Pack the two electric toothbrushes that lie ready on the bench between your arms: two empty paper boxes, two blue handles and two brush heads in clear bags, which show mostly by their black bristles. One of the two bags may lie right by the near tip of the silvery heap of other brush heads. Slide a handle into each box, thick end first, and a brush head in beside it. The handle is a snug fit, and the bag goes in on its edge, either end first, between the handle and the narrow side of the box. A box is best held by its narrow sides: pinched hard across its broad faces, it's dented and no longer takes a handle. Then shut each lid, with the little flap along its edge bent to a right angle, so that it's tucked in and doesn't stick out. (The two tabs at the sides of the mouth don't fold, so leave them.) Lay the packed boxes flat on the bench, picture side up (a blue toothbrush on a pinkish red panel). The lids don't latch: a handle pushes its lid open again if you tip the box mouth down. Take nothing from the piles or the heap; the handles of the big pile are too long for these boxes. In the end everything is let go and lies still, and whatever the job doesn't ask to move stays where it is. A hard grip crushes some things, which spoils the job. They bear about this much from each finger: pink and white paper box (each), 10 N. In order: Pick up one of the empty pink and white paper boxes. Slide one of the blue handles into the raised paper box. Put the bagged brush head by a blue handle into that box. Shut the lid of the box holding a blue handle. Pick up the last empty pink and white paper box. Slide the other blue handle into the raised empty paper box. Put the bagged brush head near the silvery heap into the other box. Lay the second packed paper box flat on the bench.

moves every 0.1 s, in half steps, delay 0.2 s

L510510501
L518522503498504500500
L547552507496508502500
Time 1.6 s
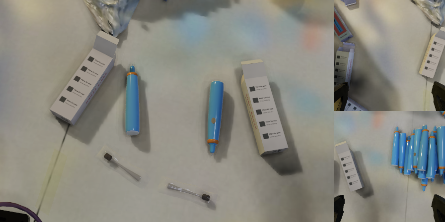C569 R602604302506588547599501485090 L426607330508590543599499485090

L565570512498512502500
L589594517500516502484
L598604526502514502484
L606608534506514502491
L611608541508514502500
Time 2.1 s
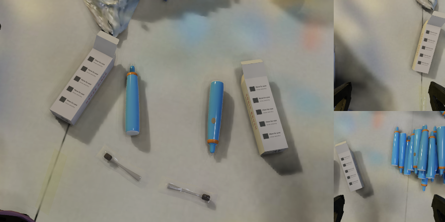C569 R602604302506588547599501485090 L439622328511593534596498474079

L611616547506512502500
L613618547506512502500
L605606546506510500500
L597594542508510498500
L570564538510506495500
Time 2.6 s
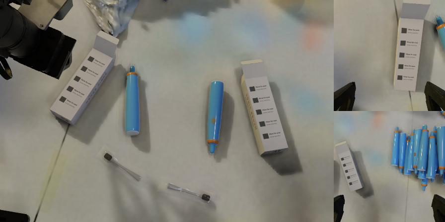C569 R602604302506588547599501485090 L462648330513596526591499459074

L550544531510502495500
L527520522508498498500
L515508515506498500500
L504504508
L502504506
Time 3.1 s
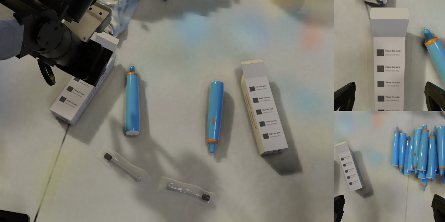C569 R602604302506588547599501485090 L473659334515595527589499454074

L502504506
L502504504
L500504504
hold
hold
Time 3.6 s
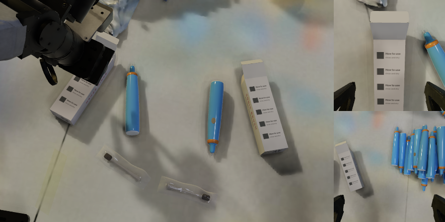C569 R602604302506588547599501485090 L474660335515595529589500454074

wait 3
L500510500
L500518500
L500544498
L498562496500502500500
L498558496
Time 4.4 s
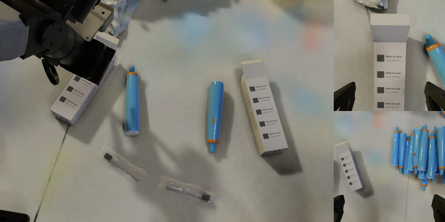C569 R602604302506588547599501485090 L474661336515594529589500455074

L500548500
L504534508504504496500
L504532508504504496500
L502530504
L502526500
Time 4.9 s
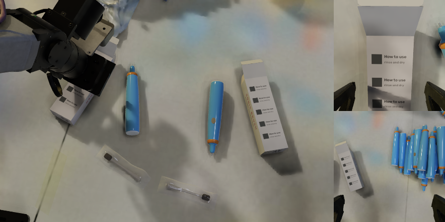C569 R602604302506588547599501485090 L473672335514595528589500455074

L500522500
L500520500
L498522498
L500522496
L500518494
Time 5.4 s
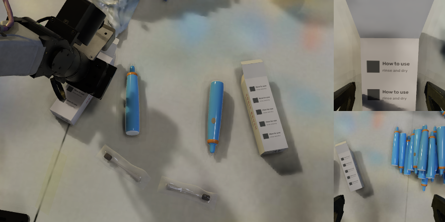C569 R602604302506588547599501485090 L474676336515594529589500455074

L500512496
L498506496
L498506496
L498506494
L498506492
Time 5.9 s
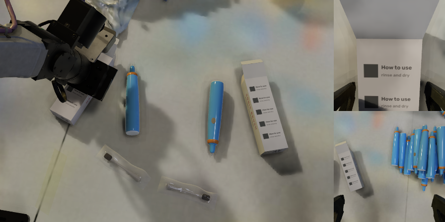C569 R602604302506588547599501485090 L474678336515594530589500454074

L498506492
L498504494
hold
hold
hold
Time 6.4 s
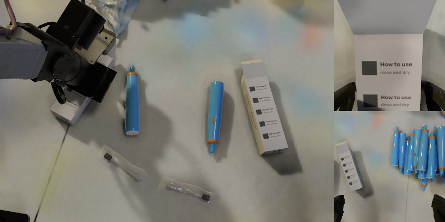C569 R602604302506588547599501485090 L474679335515594529588501453074

hold
hold
L500498502500500500473
L500498502500500500473
L500498502500500500486
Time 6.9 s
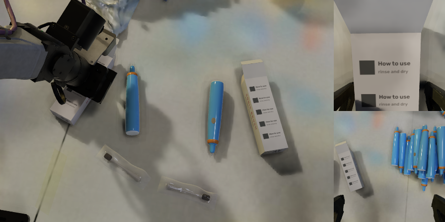C569 R602604302506588547599501485090 L474679335515595529588500453068

hold
hold
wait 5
R484502501498500508500 L500486502
R468506502497498518500 L500474502
R422516503495496544500 L506444500500498496500
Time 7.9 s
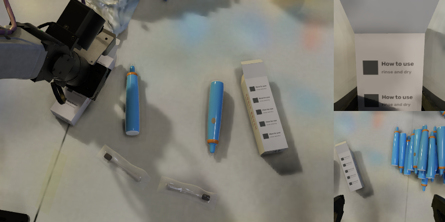C569 R602604302506588546599501485090 L474679335516595529588500453049

R380522501492494569500 L512414497499496490500
R332530500490492595484 L533392490494488468500
R303536496485490613484 L551388479487480449500
R289532497483492623491 L572390462475472423500
R286514503488494627500 L589392449464466406500
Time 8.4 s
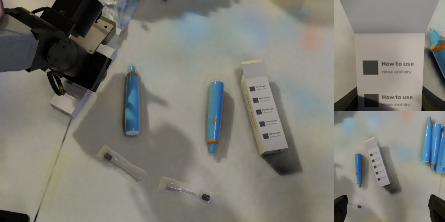C569 R587609304477587543594531487079 L476668335522594528589493454049

R306494510495496619500 L605384444459462392500
R329480514499498608500 L613380443459460386500
R363468520504498592500 L615376449459462384500
R385462523505498580500 L618368457463462382500
R405456524508498568500 L616362463467464386500
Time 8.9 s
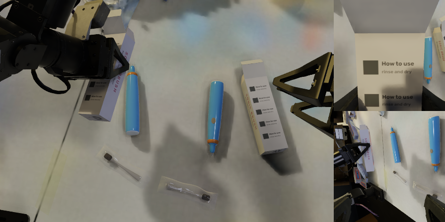C569 R551622302425558532555581481075 L490650327563575522578440482049

R417454521508496560500 L608356469471466388500
R427454516509496554500 L595354482478466395500
R431454514511496549500 L579354489482468403500
R439458512511496545500 L556372501489470423500
R445460511509496542500 L535398508492476438500
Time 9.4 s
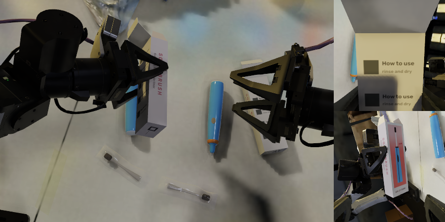C569 R534624304409529531522595477075 L510636318590535527533407513049

R461458510512498531500 L515430511497482458500
R472456506514500525500 L503454510500486472500
R486458505513502517500 L500466504503492482500
R492470504511502511500 L500474500503494486500
R496480502508500506500 L500478498503496490500
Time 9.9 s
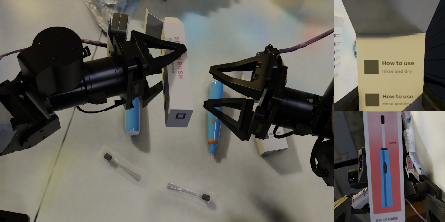C569 R525622305405511529504597477075 L516625318593513535506402520049

R496488500506500504500 L500482496504498492500
R496492500 L500484496504498494500
R496494500 L500486498504500494500
R496496500 L500488498
L498492500
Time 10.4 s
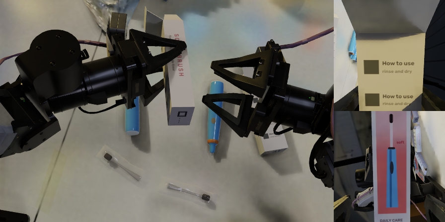C569 R525619306405507530501598480075 L516623318592510537502402520049

hold
hold
hold
hold
R494502500
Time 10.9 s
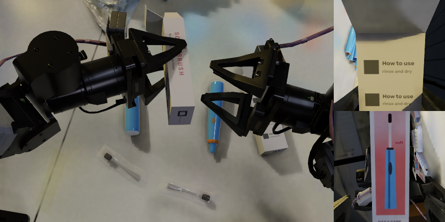C569 R524619306405506530500598481075 L516622318593507537500402519049

R486502503
R470504506500498500500
R463502512502498502500
R467496514
R473484518506500504500
R477474519510500505500
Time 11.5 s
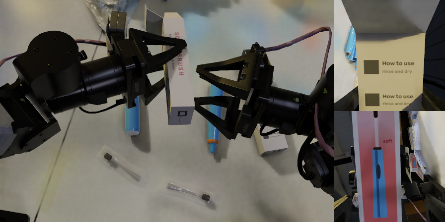C569 R520622305404508527502598478075 L516622318593507537500402519049

R475474518510498505500
R473474514510498503500 L504498494
R473474510508498504500 L506498492
R479476509508498504500 L505498490
R481478511506498504500 L506500492
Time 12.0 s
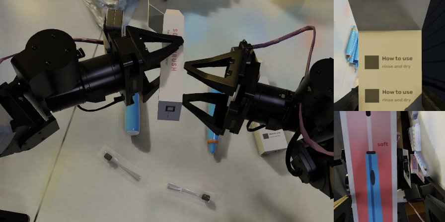C569 R516623307404507527501598479075 L515622320592507539500402519049

R479480511506498504500 L506502494
R481480511506500504500 L504500494
R485480511 L504502494
R491480511 L504500496
R493480510 L504502496
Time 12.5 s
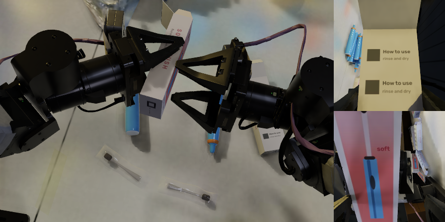C569 R513623308404506526500598480075 L515622319592507539500402519049

R492480508 L504502496
R492480508 L504502496
R492480508 L504502496
R492480508 L504502496
R492480508 L504502496
R492480508504500502473 L504502496
R492480508504500502473 L504502496
R492488506502500500485 L504498496
R494498502 L506492496
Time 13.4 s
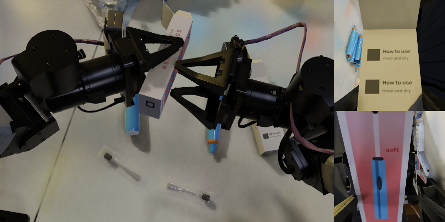C569 R513621308404504527499598482056 L515622319592508539501402519049

R494496502 L506492496
R494496502 L506492494
R494496502 L506492494
R494498502 L506492496
R494496502 L506492496
R494498502 L506492494
R494498502 L506492494
R494498502 L506492496
R494498502 L506492496
R494498502 L506492496
R498496502 L506492494
R502496502 L506492494
R508496500 L506492496
R514496499 L506492496
R514496499 L506492496
R518496499 L504492496
R520496499 L502494498
R520496499 L502494500
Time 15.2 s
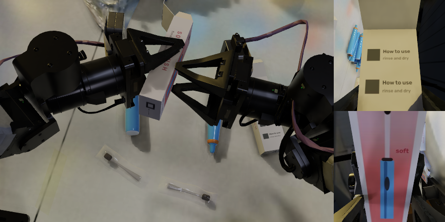C569 R513621308403504526499598482049 L515623319592509539501402520049

R522498501 L500494502
R524500503 L498496504
R522500505 L496498506
R520502507 L496500508
R514500499 L493500514500492500500
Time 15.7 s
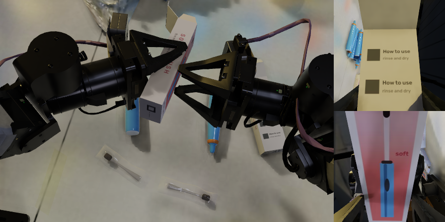C569 R515620308403504524499598482048 L516622317593508535501402519049

R512500497 L493500516500490500500
R512500497 L493500516500490500500
R510502497 L493500514500492500500
R508502498 L495500512500494500500
R504504498 L496500508
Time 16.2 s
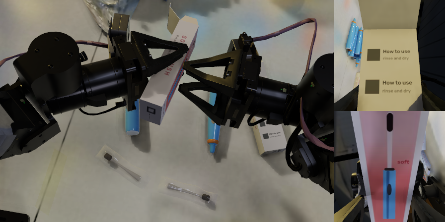C569 R516620308404504526499598482048 L516622317594508535501402519049

R502504498 L498500504
hold
hold
hold
hold
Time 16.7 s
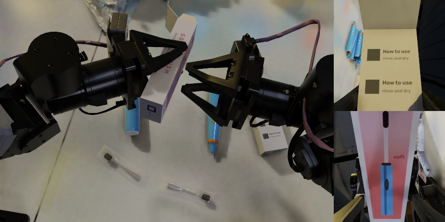C569 R517620308404505527500598482048 L516622317593508536501402519049

R506498508500500500470
R513498515498502500470
R520498531498502500484
R521500543
R515502555
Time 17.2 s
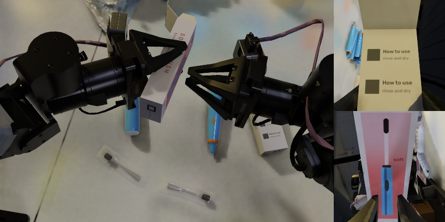C569 R519621309404505529500598481019 L516622318593508536501402519049

R512504559
R507504550
R505500542
R494496530504496502500
R483496523504496502500
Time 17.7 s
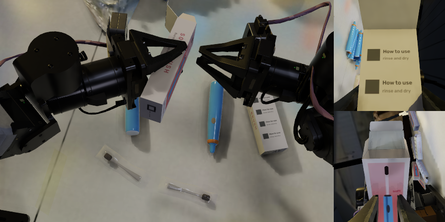C569 R523623320405506530500598479019 L516622318593508536501402519049

R477494517506496502500
R475494518506498502500
R477494515506498502500
R477494515
R479494519
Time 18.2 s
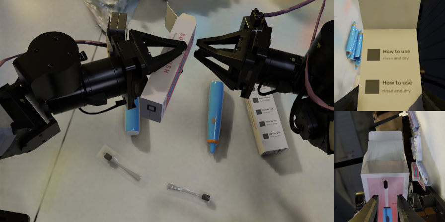C569 R522623322404506529500598479019 L516622318593508536501402519049

R477494519
R477494519
R477494519
R481494515
R483494513 L502500496
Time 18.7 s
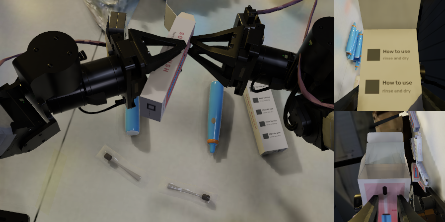C569 R519624324404506529500598479019 L516622318592508537501402519049

R485494509 L504498496
R487494509 L504500496
R487494509 L504500496
R487494509 L504500496
R486494507 L504500494
R490494503 L506498492
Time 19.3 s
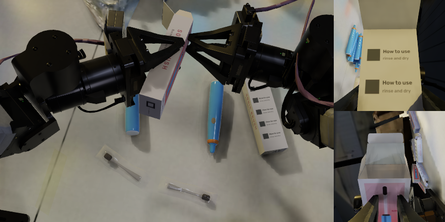C569 R519624325405506529500598480019 L515622319592508539500402519049

R492494500 L505500490
R492494498 L507498488500506500500
R494494498 L507500488500506500500
R502494494 L507500488500506500500
R509492487 L507500488500506500500
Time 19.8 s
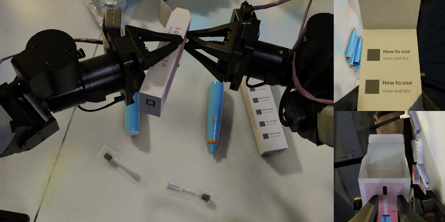C569 R518624326405506530500598480019 L515622320591508541500402519049

R521490481 L507500488500506500500
R532490472 L507500488500506500500
R534488468500500500540 L505500488500506500500
R530490466500504500540 L502502494
R513494455498512498540 L494502506
R503504442494522494532 L493502512500494500500
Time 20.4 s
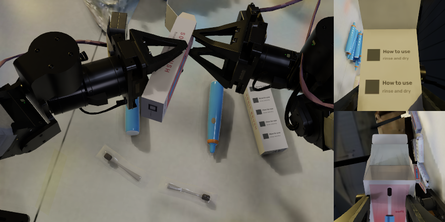C569 R520622324405504530499598482046 L516622317593508536501402519049

R492500434494530494523 L491502519500490500500
R492498438494538492508 L489502519500490500500
R499508452492542492500 L491502517500490500500
R506520466487544491500 L493502512500492500500
R513530483485540491500 L493502510500494500500
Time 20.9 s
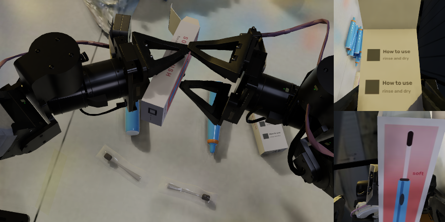C569 R516616309407503538498599486088 L517621316594507534501402519049

R518534493485536489500 L494502508
R520536495485532489500 L496502506
R520536493487528491500 L498504502
R517536491487524491500
R520536495488522493500
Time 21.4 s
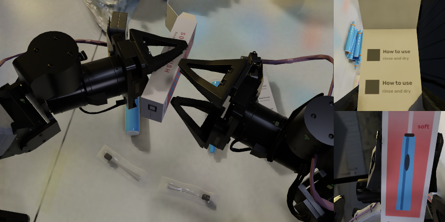C569 R513614303415505552498599486088 L516621318593507536500402518049

R518534495490520493500 L500504498
R518532493492520492500 L500504498
R517530491492518492500 L500504498
R520528497492516492500 L500504498
R522530503492512492500 L500504498
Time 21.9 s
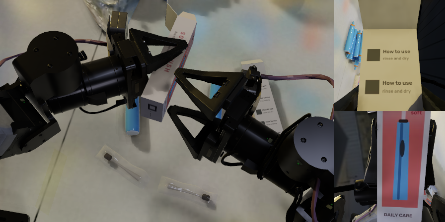C569 R512614299419507559498599485088 L516621318593507537500402518049

R522534507492510492500 L500504498
R518532505492506492500 L500504498
R518530503492506494500 L500504498
R518530501492506494500 L500504498
R516526501494504494500
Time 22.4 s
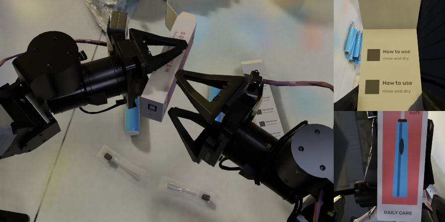C569 R512615299422508562498599484088 L516621318593507537500402518049

R510516501
R506506504
hold
hold
hold
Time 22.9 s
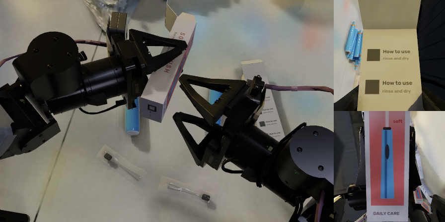C569 R514618299423512563500598481088 L516621318593507537500402519049

hold
R496500500
R492500504
R487502509
R481502515
R475494520
R475482520506500506500
R477468517508500508500
R479462517511500509500
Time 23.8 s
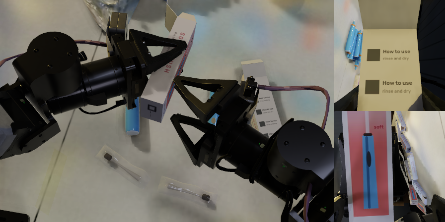C569 R513623301424517562504597477088 L516622318593507537500402519049

R479464517509500510500
R477466519508500508500
R477468517508500508500
R477468517508500508500
R483468513508500508500
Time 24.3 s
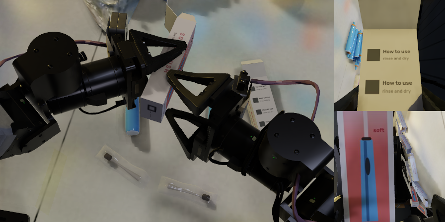C569 R511623303424517562503597478088 L516622318593507537500402519049

R485468509508500508500
R486466507508500508500
R488468507508500508500
R488468507506500506500
R488470505506500506500
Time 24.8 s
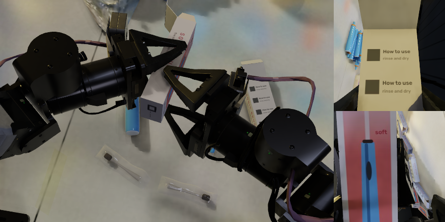C569 R510623304424516563503598478088 L516622318593507537500402519049

R488474505506500506500
R494488502
hold
hold
hold
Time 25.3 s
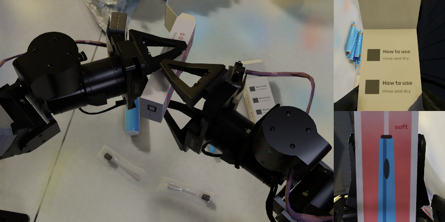C569 R508619305423512563500598481088 L516622318593507537500402519049

hold
hold
R500500500500500500460
R500500500500500500460
R500500500500500500476
hold
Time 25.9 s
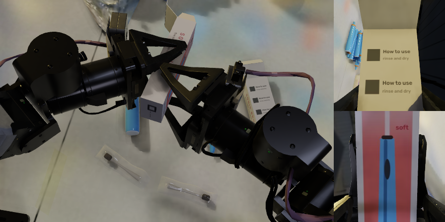C569 R508619305423512563500598481061 L516622318593507537500402519049

hold
hold
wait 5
L500500500500500502533
L500500502500500502533
L500500500500500500518
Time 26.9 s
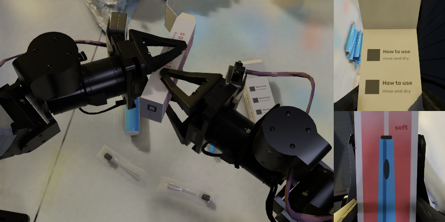C569 R508619305423512563500598481049 L516622318593507537500402519056

hold
L500496500
L500496502
L500496502
L500496500
L500496502502502498500
L500496502502504498500
L500496504502512496500
L502498504502522496500
L504496504502528494500
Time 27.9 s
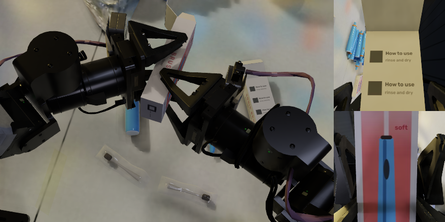C569 R508619305423512563500598481049 L516622318593508536501402519081

L508490500504534492500
L508486494503538490500
L507486490503538490500
L507486488503534490500
L507488486504530492500
